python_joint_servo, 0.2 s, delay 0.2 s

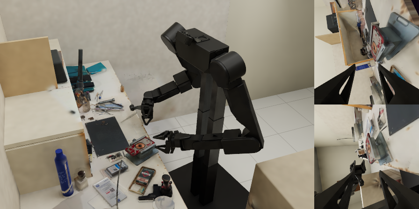R joints 31 6 -18 -95 -90 17 68, 305 -194 126, 56 79 -26, -15 -22 -96, 59. L joints -13 -23 -47 96 -92 6 -4, 352 -6 123, 68 -70 -22, -4 26 -96, 56. Torso joints 0. Base. Camera 1029 1120 1261, -43 -71 -56, -85 52 0
right.servo_j([0.536, 0.100, -0.318, -1.662, -1.565, 0.304, 1.195])
right.gripper.move(0.059)
left.servo_j([-0.219, -0.399, -0.825, 1.673, -1.609, 0.110, -0.075])
left.gripper.move(0.056)
torso.move(0.000)
base.move(0.000, 0.000, 0.000)

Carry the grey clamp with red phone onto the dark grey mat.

left.gripper.move(0.055)
base.move(0.013, 0.004, 0.003)
